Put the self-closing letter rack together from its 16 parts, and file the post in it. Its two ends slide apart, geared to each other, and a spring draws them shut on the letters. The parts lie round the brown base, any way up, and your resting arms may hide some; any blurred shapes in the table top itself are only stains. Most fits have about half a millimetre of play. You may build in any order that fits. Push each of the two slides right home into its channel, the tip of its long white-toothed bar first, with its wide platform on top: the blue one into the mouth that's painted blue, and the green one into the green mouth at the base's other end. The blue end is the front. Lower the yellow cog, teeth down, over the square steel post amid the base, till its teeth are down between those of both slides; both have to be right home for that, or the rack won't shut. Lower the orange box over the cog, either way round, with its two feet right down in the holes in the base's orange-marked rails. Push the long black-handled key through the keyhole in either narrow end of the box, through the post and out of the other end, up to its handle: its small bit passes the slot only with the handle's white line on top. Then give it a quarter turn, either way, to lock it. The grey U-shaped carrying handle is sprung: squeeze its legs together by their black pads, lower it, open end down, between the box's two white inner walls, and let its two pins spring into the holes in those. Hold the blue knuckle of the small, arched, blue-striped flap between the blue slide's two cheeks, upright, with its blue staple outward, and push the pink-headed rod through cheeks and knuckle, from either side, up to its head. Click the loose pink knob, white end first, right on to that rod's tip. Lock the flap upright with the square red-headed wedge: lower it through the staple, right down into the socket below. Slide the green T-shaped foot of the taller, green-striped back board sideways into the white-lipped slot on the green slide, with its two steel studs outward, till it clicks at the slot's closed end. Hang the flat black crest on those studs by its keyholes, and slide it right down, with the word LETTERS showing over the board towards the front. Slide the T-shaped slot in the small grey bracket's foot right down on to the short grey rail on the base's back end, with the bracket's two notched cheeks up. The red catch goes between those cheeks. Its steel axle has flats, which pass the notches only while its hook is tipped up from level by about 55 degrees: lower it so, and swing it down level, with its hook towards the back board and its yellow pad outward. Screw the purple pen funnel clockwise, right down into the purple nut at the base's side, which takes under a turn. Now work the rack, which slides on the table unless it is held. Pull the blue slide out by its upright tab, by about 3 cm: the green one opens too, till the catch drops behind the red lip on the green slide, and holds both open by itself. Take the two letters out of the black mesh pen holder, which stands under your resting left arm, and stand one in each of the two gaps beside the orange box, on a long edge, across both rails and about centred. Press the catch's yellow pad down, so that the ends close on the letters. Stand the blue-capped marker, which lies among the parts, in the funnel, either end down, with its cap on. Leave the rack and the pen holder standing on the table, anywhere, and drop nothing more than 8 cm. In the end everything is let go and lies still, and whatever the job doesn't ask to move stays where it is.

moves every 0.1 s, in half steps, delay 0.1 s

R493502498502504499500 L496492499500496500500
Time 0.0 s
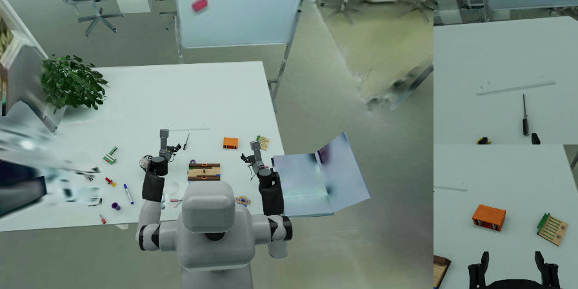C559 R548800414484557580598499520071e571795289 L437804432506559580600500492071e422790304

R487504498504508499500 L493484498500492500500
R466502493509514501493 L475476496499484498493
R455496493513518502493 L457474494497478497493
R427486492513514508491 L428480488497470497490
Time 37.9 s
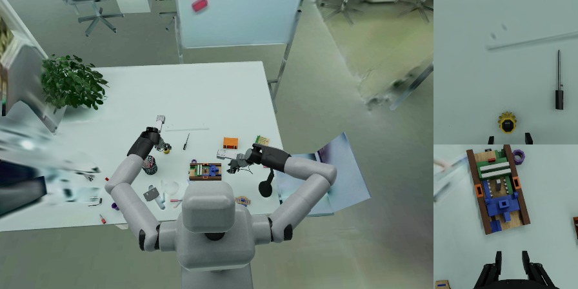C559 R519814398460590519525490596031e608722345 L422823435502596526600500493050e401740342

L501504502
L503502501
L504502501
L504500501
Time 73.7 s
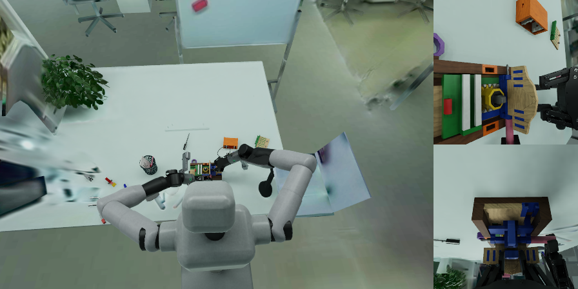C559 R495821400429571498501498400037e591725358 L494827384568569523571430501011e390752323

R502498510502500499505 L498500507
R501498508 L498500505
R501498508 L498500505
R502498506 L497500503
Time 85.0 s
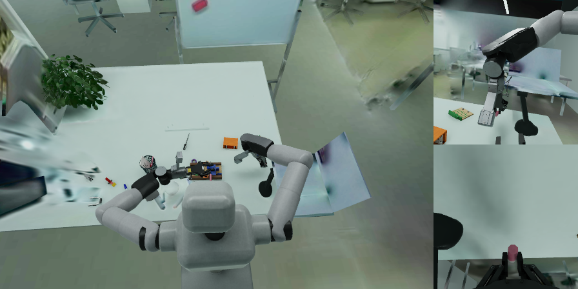C559 R575825408548588497503501600013e587721360 L499791389598501519519485403028e389757318

R431466485495498544490
R433466486495500551490e552476466
R431468487494500553490e548482468
R436466489493498551490
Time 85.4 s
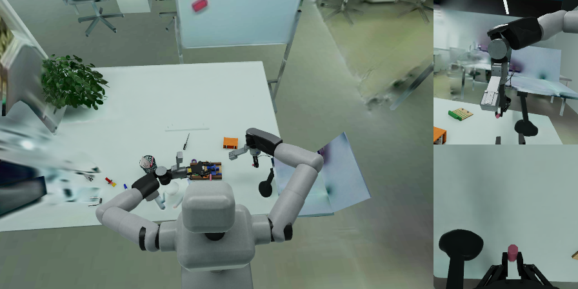C559 R557818403513599492500508600013e596718354 L499791389598502519519485403028e389757318

R438470486494500553490
R436472483494500553490
R438476482492500554490
R436476483492498554490
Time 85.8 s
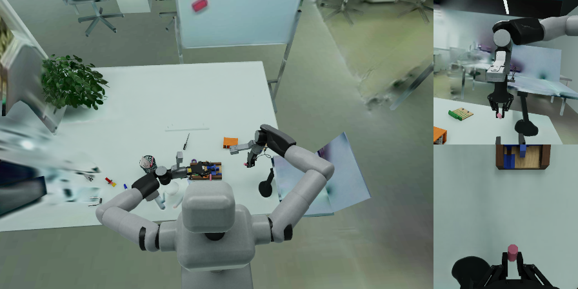C559 R545812400478597487495512599013e604720348 L499791389598502519519485403028e389757318

R440478486491500552490
R439478484491500552490
R438480482491500552490
R438482482490500548490
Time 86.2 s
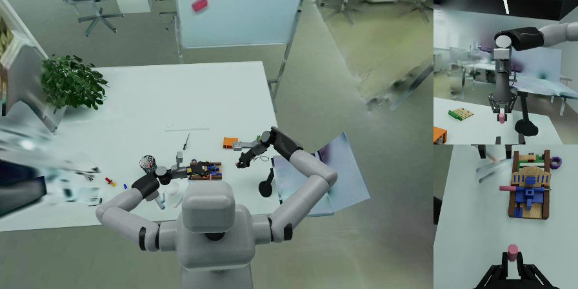C559 R530806396442580481488514598013e608726345 L499791389598502519519485403028e389757318

R440484481491500546490
R440484481492500541490
R440486481492500537490
R441488483496500523490
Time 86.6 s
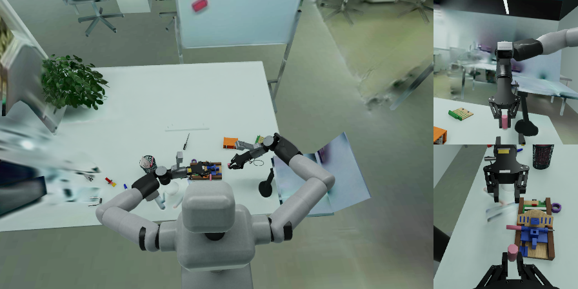C559 R517801393420555477482515597013e607732344 L499791389598502519519485403028e389757318

R443492484497500510490
R447488483
R456490484
R471494489
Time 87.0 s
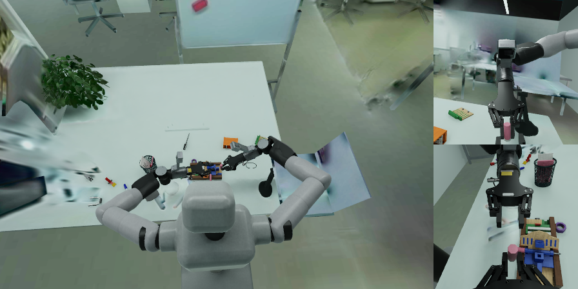C559 R507799390416549476482515597013e606735346 L499791389598502519519485403028e389757318

R479496495
R489498500
R493498498
hold
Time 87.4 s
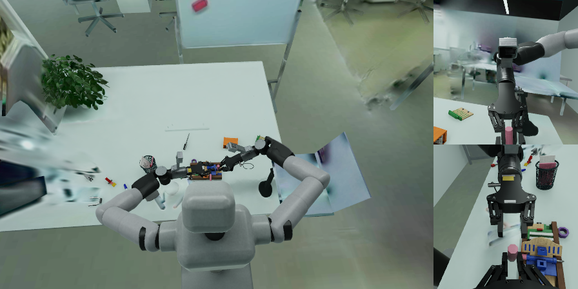C559 R504799389416549476481515597013e605735347 L499791389598502519519485403028e389757318

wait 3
L513502502
L522502503
L524502502499500498500
L518502502
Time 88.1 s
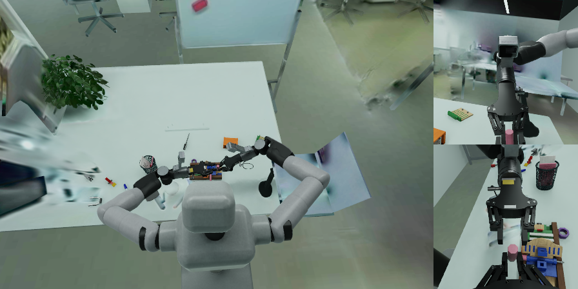C559 R504798389416549476481515597013e605735347 L502792390598501519519485403028e391758319

L515502501
L515500501
L515500501
L516500503
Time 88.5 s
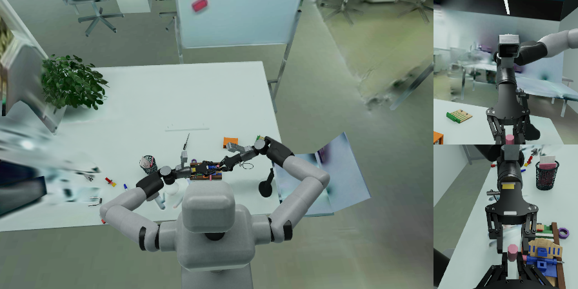C559 R503798389416549476481515597013e605735347 L505792390598501519519485403028e392759320

L513500502
L506500500
hold
L500500500500500500473
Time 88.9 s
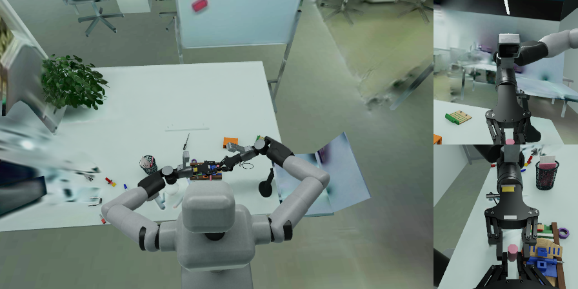C559 R503798389416549476481515597013e605735347 L507792391598501519519485403028e393760321

L500500500500500500473
L500500500500500500484
L500500500500500500488
L500500500500500500488
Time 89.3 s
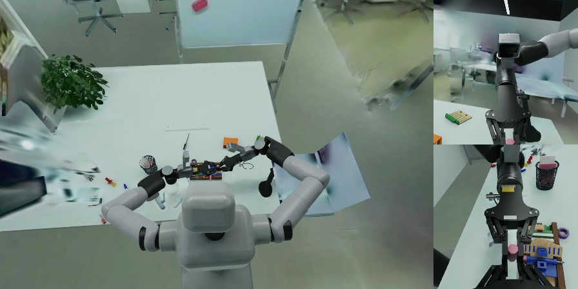C559 R503798389416549476481515597013e605735347 L507792391598501519519485403013e393760321

L500500500500500500488
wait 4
R501500502500500500514
R501500502500500500513
R500500500500500500511
hold
hold
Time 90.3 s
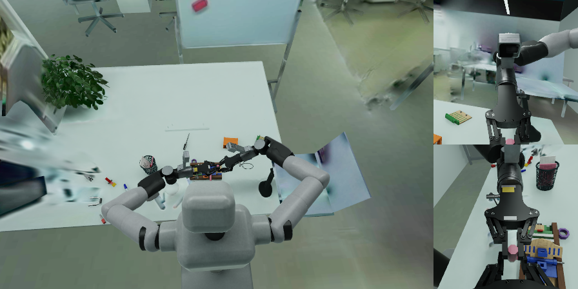C559 R503798389416548476481515597025e605735347 L507792391598501519519485403013e393760321

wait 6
R510494503 L500496500496498501490
R519490506 L501490502493496505490
R532480512 L496486506488494509490
R542476517 L495482510486492509490
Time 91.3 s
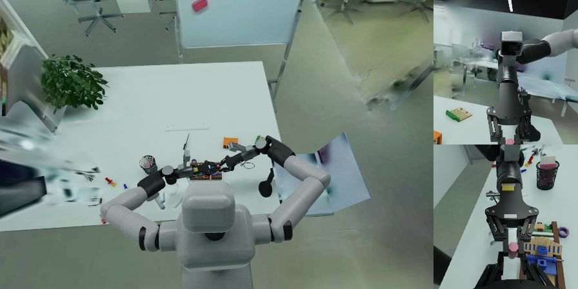C559 R506797389416548475481516597025e606734346 L507792391598505521522481404013e392759321

R543480514505500496500 L493484515485488512490
R539490507508500493500 L492488518481488513490
R529502492512498491500 L490494520479488514490
R522516479513496489500 L491498527478486516490
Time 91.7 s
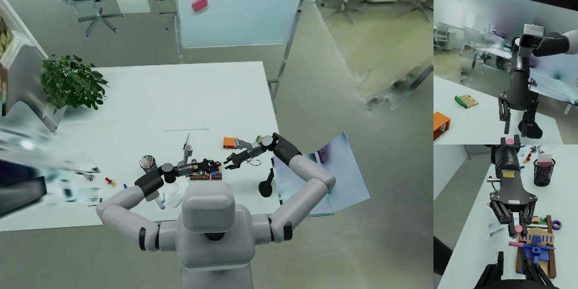C559 R515794391418553478481511598025e610731342 L506791395594519528533469411013e389754321

R521520471518494485505 L489502529477484519490
R523518468522494484505 L490502531477484519490
R523520468523490481505 L487508535475484520490
R525526470522486479500 L488512538471482521490
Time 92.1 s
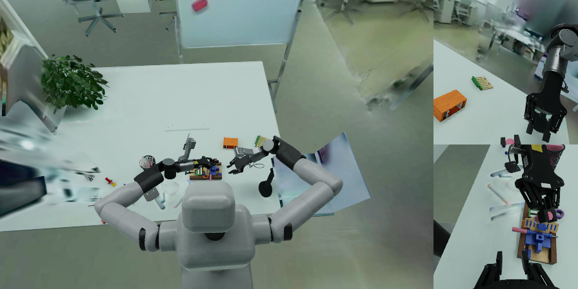C559 R520799385427566483477499597030e614729337 L503794401586539534549459423013e390751324

R517538464526478478500 L488518545468480522490
R508550457528472477500 L488524549466478525490
R499554449529464481500 L487530552465478527490
R498554448529460485500 L489532553465478526490e557508558
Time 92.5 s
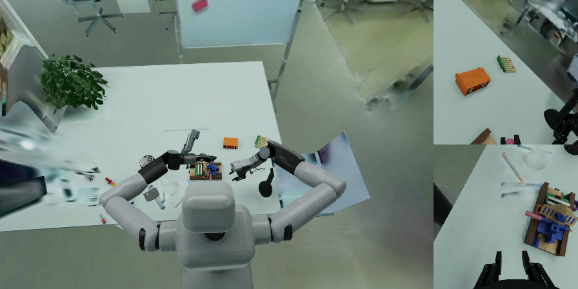C559 R523809378442581486457484589031e615727336 L499801409570563532568452445013e396750332

R496550448528456490500 L489536553463476526490e566510559
R496548453527454492500 L490542548463476526490
R493538462525456499500 L491544546466478525490
R487528469523458504500e498518501 L490548542466478525490
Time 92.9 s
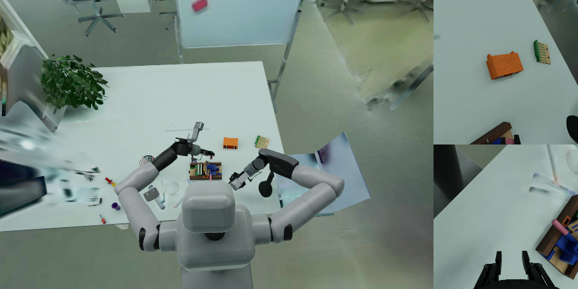C559 R523818371451586488431470565031e614728336 L496810419551583523585456471013e410750344

R479518482522460509500e495520504 L491550533468480522490
R467510491520460514500 L491548529471482521490
R458504502521462516500 L493546522477484519490
R450500514524466519500 L495542515480486516490
